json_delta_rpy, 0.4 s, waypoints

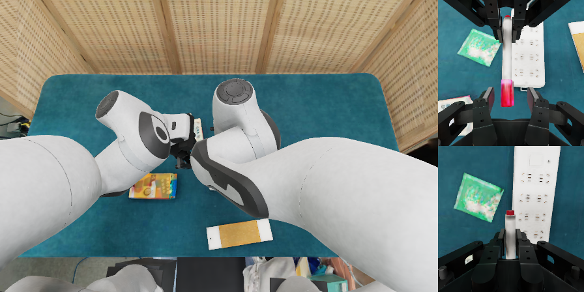R 411 -20 138, -1 -1 -100, -100 -7 1, 13. L 399 81 140, 2 -49 -87, -100 -7 2, 45. Camera 146 -6 854, 37 3 -93, 7 -100 0

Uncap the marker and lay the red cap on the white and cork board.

{"right": {"position": {"x": -2.2, "y": -2.3, "z": 2.1}, "rotation": {"roll": 0.2, "pitch": -0.3, "yaw": 0.1}, "grip": 0.00}, "left": {"position": {"x": 6.3, "y": -4.1, "z": -7.0}, "rotation": {"roll": -0.9, "pitch": -1.4, "yaw": 0.5}}}
